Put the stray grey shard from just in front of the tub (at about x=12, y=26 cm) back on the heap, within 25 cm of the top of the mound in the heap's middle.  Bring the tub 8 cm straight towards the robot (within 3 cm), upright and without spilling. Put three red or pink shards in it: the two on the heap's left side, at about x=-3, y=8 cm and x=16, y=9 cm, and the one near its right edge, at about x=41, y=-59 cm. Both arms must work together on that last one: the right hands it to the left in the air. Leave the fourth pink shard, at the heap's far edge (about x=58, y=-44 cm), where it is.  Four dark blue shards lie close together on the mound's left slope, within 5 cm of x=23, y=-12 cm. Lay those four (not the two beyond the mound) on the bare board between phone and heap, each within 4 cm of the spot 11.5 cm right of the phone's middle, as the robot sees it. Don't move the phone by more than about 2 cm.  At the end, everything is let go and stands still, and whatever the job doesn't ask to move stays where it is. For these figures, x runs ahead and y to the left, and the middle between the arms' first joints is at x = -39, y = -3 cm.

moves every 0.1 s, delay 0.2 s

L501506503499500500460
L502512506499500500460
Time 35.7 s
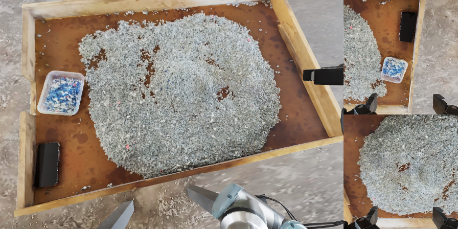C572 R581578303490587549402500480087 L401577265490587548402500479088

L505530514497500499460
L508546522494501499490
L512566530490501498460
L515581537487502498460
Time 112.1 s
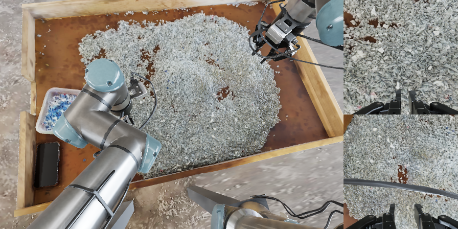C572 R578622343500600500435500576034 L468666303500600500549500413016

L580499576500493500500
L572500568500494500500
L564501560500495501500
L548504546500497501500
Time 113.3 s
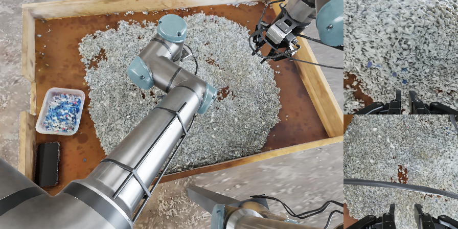C572 R578622343500600500435500576034 L502668337500600500557500418016

hold
L501504501
L502508501
L503513501
L504516501500499499500
L503518501
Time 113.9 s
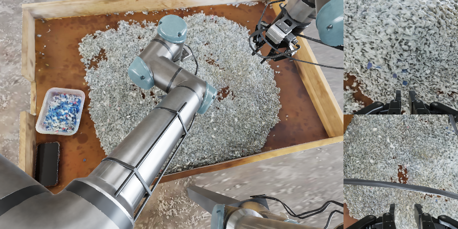C572 R578622343500600500435500576034 L502669337500600500558500418016

L503518500
L502516500
L501513500
L501510499
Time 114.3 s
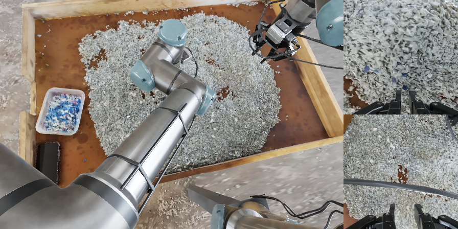C572 R578622343500600500435500576034 L503672337500600500558500419016

L500508499
L500506499
L500505499
L500504499
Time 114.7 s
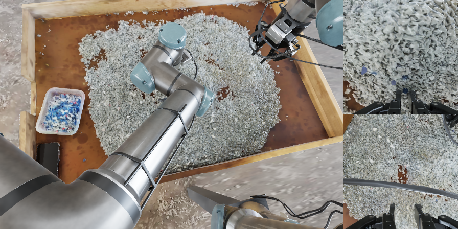C572 R578622343500600500435500576034 L503675338500600500558500419016

L500503499
L500503499
L499502499
hold
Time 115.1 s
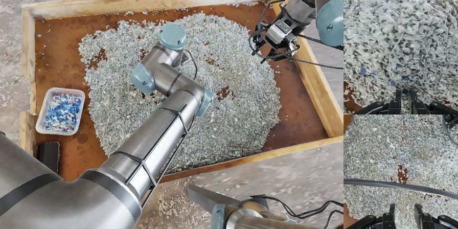C572 R578622343500600500435500576034 L503676338500600500558500419016

hold
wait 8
L500500500500500500484
L500500500500500500484
L501500500500500500484
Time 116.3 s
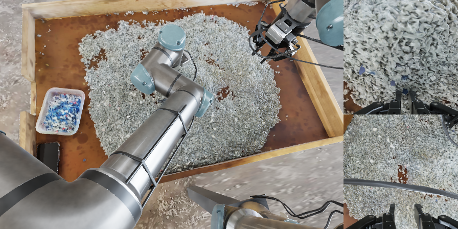C572 R578622343500600500435500576034 L503677337500600500558500419016

hold
L500500501500500500489
L500500500500500500492
L500500500500500500492
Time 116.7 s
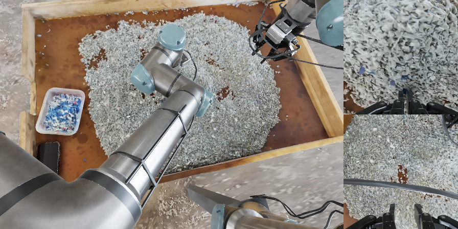C572 R578622343500600500435500576034 L503676337500600500558500419008

L500494500500500500492
L500487500
L490480491
L480473483500501500492
L460475466500503500492
L444480451500504500492
